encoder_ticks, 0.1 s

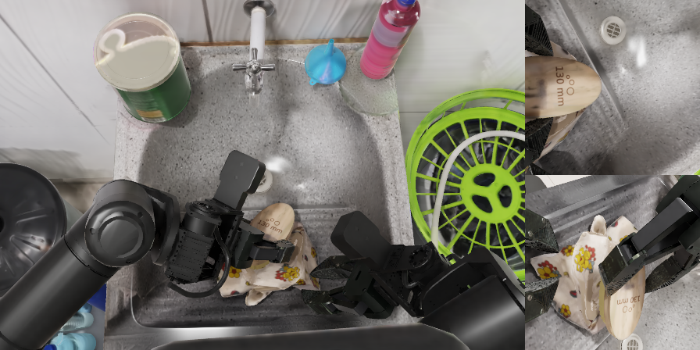R joints 19 -30 25 -141 13 74 50, 194 -71 0, 5 56 -83, 81 -51 -29, 31. L joints -13 30 -41 -114 88 67 49, 280 -1 -19, 17 -39 -90, -50 -83 26, 69. Camera 153 11 822, 27 -1 -96, -2 -100 0
2269,1708,2333,446,2191,2885,2615,31,1900,2386,1585,753,3052,2807,2611,69

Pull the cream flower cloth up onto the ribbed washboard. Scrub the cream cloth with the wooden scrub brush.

2269,1708,2333,446,2191,2885,2615,0,1848,2336,1556,843,3011,2816,2571,28
